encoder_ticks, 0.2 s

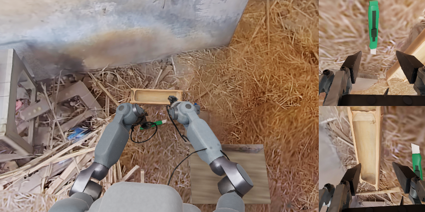R joints -30 75 -17 64 139 19 45, 606 -41 132, 44 26 -86, -88 -7 -47, 56. L joints 43 -84 -9 -69 -130 -33 -63, 515 56 99, 21 -28 -94, 92 39 9, 58. Camera 64 -26 1553, 35 2 -94, 8 -100 1
1703,2901,1853,2780,3628,2263,2560,56,2539,1097,1944,1264,567,1674,1332,58

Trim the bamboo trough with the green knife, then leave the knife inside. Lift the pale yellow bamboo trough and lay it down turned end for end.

1704,2905,1854,2773,3630,2262,2558,56,2539,1097,1945,1264,567,1674,1333,56
